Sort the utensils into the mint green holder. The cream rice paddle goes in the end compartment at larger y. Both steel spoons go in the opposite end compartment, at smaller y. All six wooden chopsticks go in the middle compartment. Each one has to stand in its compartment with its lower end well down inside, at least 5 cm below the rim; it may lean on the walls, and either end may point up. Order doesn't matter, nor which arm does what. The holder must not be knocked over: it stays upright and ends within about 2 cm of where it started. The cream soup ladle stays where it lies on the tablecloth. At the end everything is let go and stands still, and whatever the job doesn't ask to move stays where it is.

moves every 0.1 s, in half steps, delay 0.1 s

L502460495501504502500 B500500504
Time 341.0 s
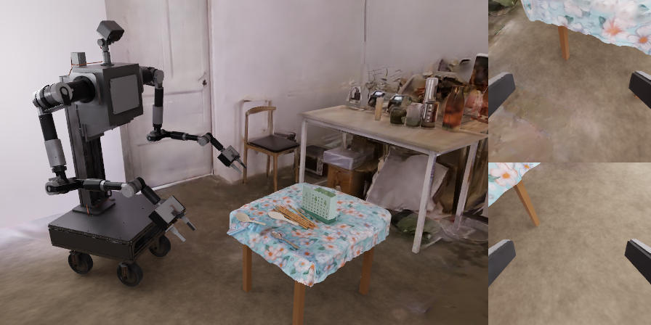C520 R445705594570567475466501406082e308667639 L502714800571566477467504406082e366669852 E500539

R495506498 L507420491499508503500
R495506498 L514400486498510501500
R496504499 L511404488499510503500
R496504499 L512402487499510503500
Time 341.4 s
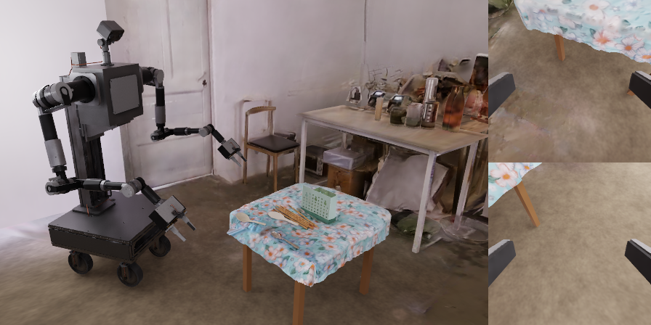C520 R445705594570567475466501406082e308667639 L502699798567569473461502408082e373668857 E500539

R496504499 L513402489500510500500
L513400489500510500500
L512402487499510503500
L514400486498510501500
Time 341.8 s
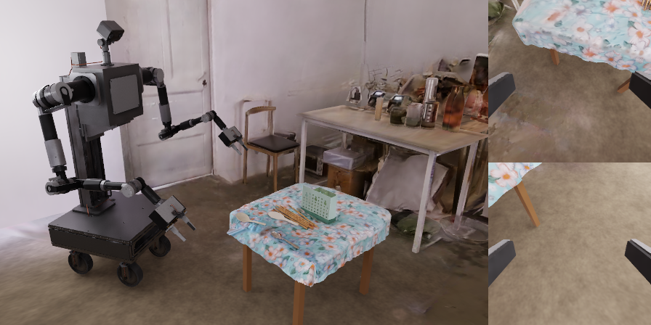C520 R445705594570567475466501406082e308667639 L503680796563571468454501411082e385664860 E500539

L515400488498510501500
L511440494
L508478499
hold
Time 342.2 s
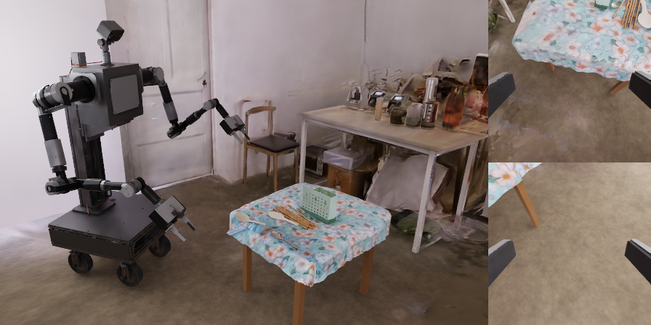C520 R445705594570567475466501406082e308667639 L505664793561571464449500414082e397660861 E500539

L504498499
L504498499
hold
hold
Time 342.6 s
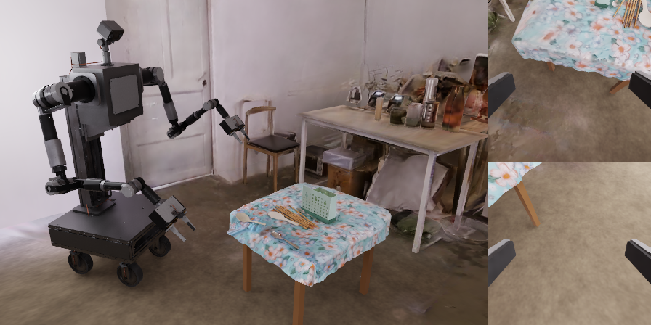C520 R445705594570567475466501406082e308667639 L505665793561571464449500414082e397660861 E500539

B505500496
B510500492
B514500488
B518500487
B519500486
B519500485
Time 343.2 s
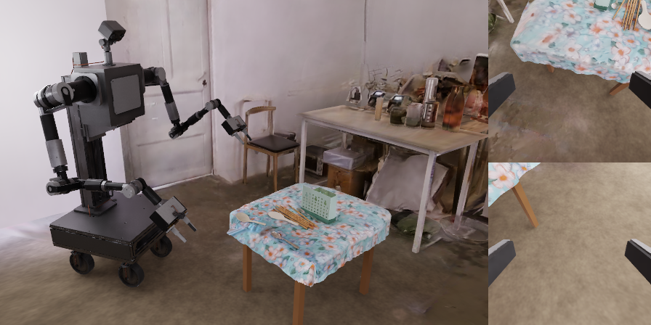C520 R447705592570567474465501406082e309667638 L508665790560571463448500415082e401660859 E500539

B519500485
B519500485
B519500485
B519500485
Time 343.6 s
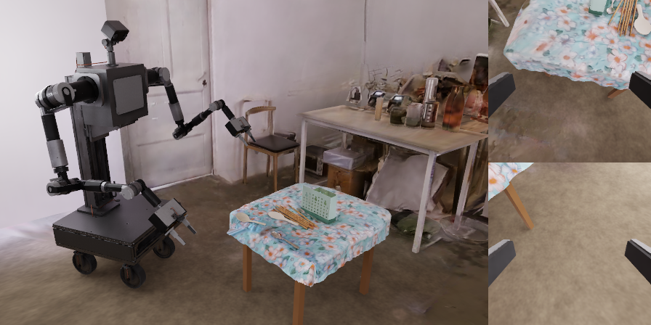C520 R446705586569567472462501407082e311667637 L514665783559571462445500416082e408660855 E500539

B519500485
B519500486
B519499486
B519499486
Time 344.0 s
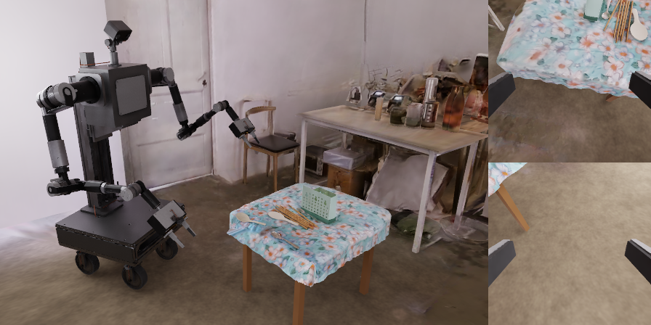C520 R446705581568567470460501408082e312667635 L519665776558571460443500418082e416660851 E500539

B519499485
B519499485
B519499485
B520499485
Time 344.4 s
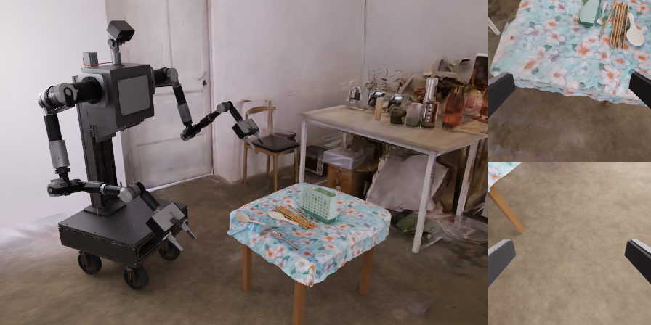C520 R446705576567567469457501410082e313667634 L524665769557571458441500419082e423660846 E500539

B520499485
B520499485
B519499485
B519499485
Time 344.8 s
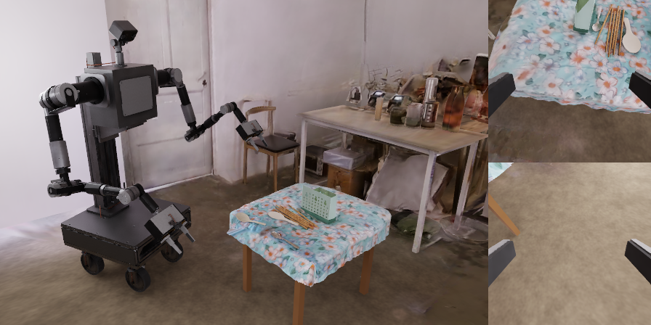C520 R446705571566567467455501411082e315667632 L529665761556571457439500421082e430660841 E500539

B519499486
B519499485
B519499486
B519499485
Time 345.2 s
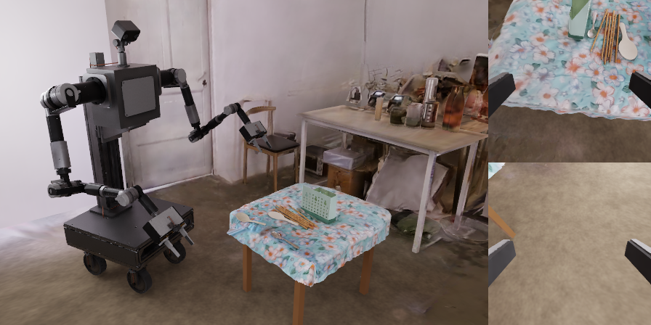C520 R445705565565567465452501412082e316667630 L534665753555571455436500423082e437660836 E500539

B519499485
B520499485
B520499485
B520499485
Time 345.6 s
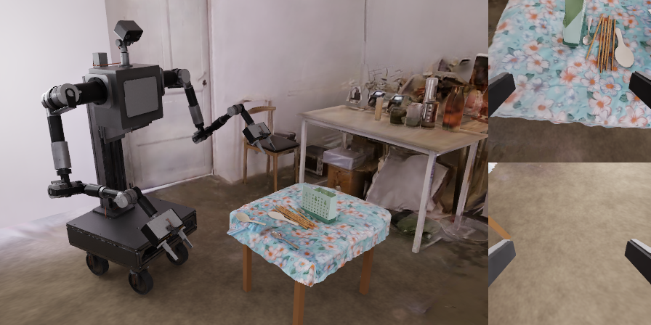C520 R444705560564567463450501414082e317667629 L538665745553571454434500425082e444660831 E500539

B519498485
B519498485
B519499485
B519499485
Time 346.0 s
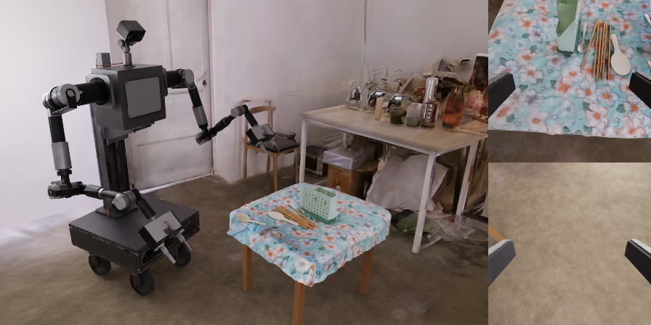C520 R443705554563567461447501415082e318667627 L543665737552571452432500427082e451660826 E500539

B520499485
B520499486
B520499485
B519499485
